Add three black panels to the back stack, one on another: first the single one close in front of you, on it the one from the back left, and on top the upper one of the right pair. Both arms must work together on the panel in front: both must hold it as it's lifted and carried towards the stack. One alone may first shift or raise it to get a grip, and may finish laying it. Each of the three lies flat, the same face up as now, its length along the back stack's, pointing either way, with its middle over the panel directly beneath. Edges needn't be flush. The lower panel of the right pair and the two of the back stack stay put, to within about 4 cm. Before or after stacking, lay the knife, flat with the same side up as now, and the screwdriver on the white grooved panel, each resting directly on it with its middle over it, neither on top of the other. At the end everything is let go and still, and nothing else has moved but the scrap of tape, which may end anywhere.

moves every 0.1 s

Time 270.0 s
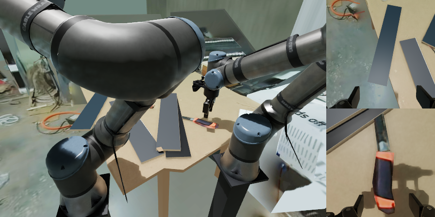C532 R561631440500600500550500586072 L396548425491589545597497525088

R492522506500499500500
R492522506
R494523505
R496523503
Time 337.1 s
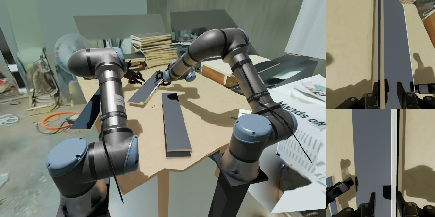C532 R488636558432571519568571481036 L461636566573561531568429481034

R513459496500500500540 L488457504500500500495
R509467497500500500540 L491461503
R506481498500500500540 L495474502
R503491499500500500527 L497485501
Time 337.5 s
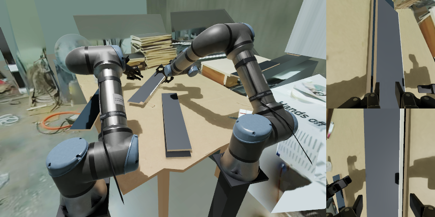C532 R491627557432571519568571481074 L459628567573561531568429481028

R502497499500501500514 L498490500
R501500499500501500512 L499493500
R501501500500501500505 L499495500
L499497500
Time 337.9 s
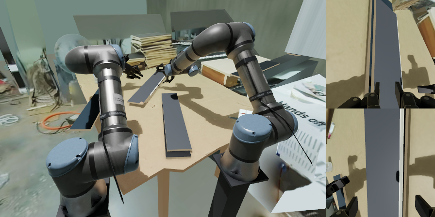C532 R491626557432571519568571480087 L458625567573561531568429481028

hold
hold
hold
hold
L501502500
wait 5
L501502500
hold
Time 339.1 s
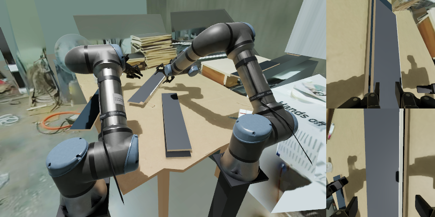C532 R491626557432571520568571480087 L458625567572561532568429481028

hold
hold
hold
hold
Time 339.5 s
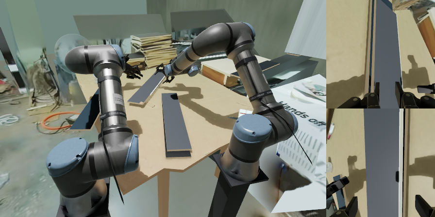C532 R491626557432571520568571480087 L458626567573561531568429481028

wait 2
L491499498
L469499492501498502500
L437500480502495504500
L401500464502492507500
L370499445503489510500
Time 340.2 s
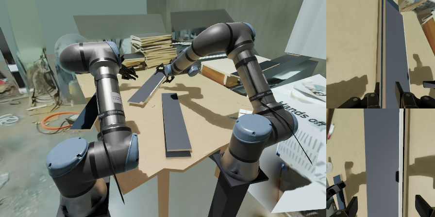C532 R491626557432571520568571480087 L446626563570563534571431483028

L391499452502491508500
L378500434502490510500
L411500449501493507500
L397502429501491509500
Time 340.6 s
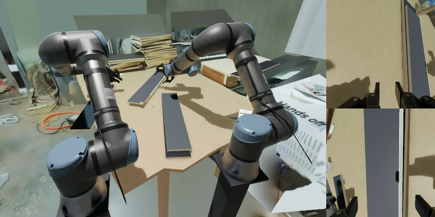C532 R491626557432571520568571480087 L420627551563567540576436487028

L389504409500490510500
L410503423500491508500
L408505407500491509500
L415507399500491509500
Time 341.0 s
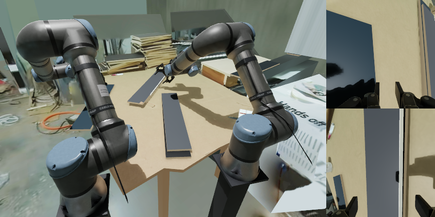C532 R491626557432571520568571480087 L397628533555571544581442493028

L435505418500493508500
L442506415499493507500
L453506423499493507500
L464505436499494505500
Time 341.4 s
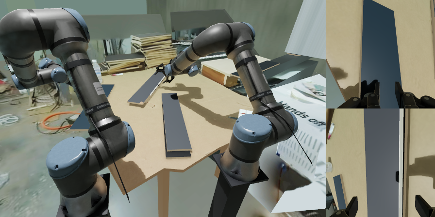C532 R491626557432571520568571480087 L379630510546575547585448499028

L475503454499496504500
L486501472500498502500
L492500485
L496499492
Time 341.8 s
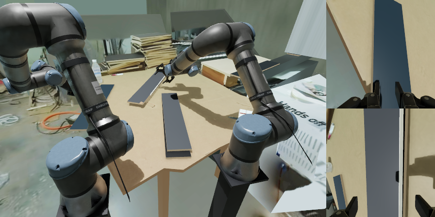C532 R491626557432571520568571480087 L375631501544576548586449502028

L498499496
L499498498
L500498499
hold
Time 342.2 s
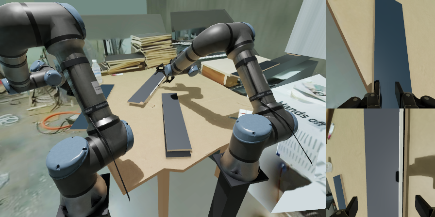C532 R491626557432571520568571480087 L374631500544576548586450502028

hold
hold
R498501499500499499500
R490502498501496497500
R479505497504492494500
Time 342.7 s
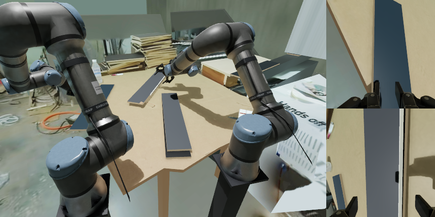C532 R490626557432571519569570481087 L374631500543576548586450502028

R465507495506486491500
R450510491509480488500
R437514486511475485500
R425516480514469482500
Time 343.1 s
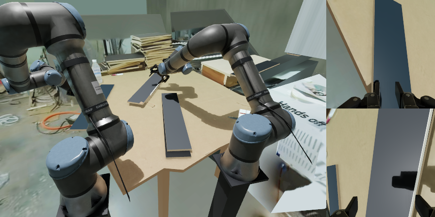C532 R480628555437576514577564497087 L374631500543576548586450502028

R415517473516464480500
R408517465517459478500
R403517457518454477500
R401515448518450476500
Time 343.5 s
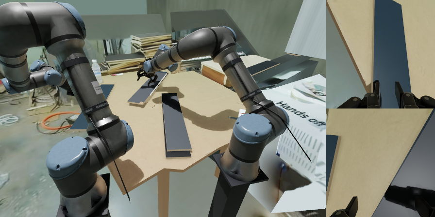C532 R458631548448585507582548531087 L374630501543576548586450502028

R402514441518447476500
R405511434517445476500
R410509430516444477500
R416506426515443478500
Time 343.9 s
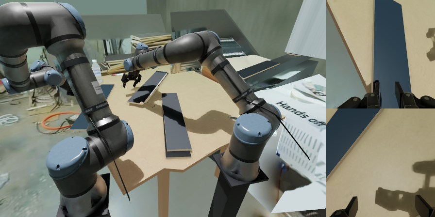C532 R435634533464593500566525571087 L374631501543576548586450502028

R423504425514444479500
R431501426513447480500
R440500430511450482500
R450499436509455484500
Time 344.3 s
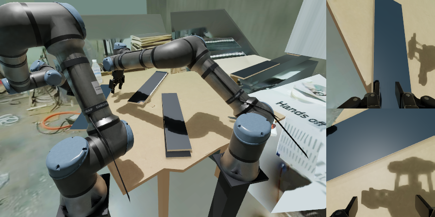C532 R419634517479598498535509593087 L374631500544576548586450502028

R459498444507461486500
R468498454505469489500
R478499466504477491500
R486500478502485494500
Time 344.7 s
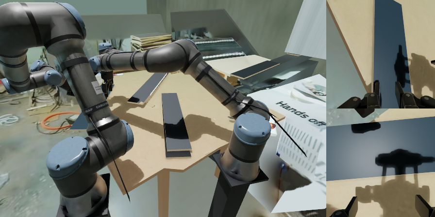C532 R409633503491600499503501600087 L374631500544576548586450502028

R493501487501492497500
R496502493501496498500
R498502497
R499502499
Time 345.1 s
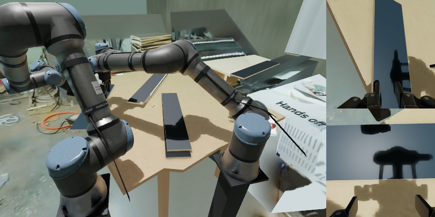C532 R407633501493600500498500600087 L374631500544576548586450502028

R500502499
R500502500
R500502500
hold
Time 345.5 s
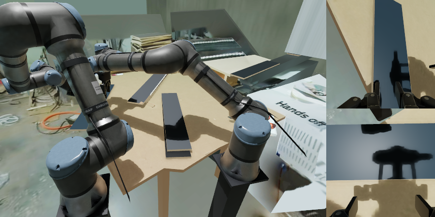C532 R407633501493600500498500600087 L374631500544576548586450502028

hold
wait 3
R500505500 L500504500
R500511500 L500508500
R500517500 L500512500
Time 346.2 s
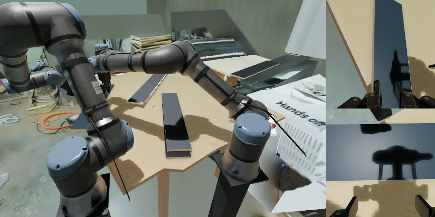C532 R407634501493600500498500600087 L374631500543576548586450502028

R500522500 L499515501
R500523500 L499515501
R500522500 L500515501
R500521500 L500514500
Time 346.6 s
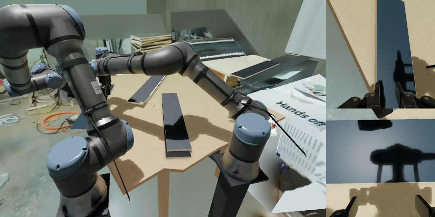C532 R407639501493600500498500600087 L374634501543576548586450502028

R500519500 L500513500
R500516500 L500511500
R500515500 L500511500
R500513500 L501511500
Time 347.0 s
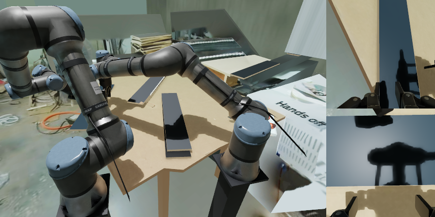C532 R407643501493600500498500600087 L374637501543576548586450502028

R499512500 L501511500
R499512500 L501511500
R499511500 L501510500
R499510500 L501509500
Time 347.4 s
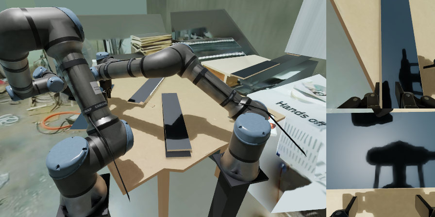C532 R407646501493600500498500600087 L374640501543576548586450502028

R499509500 L501509500
R500508499 L501508501
R500507499 L501507501
R500507499 L502507501
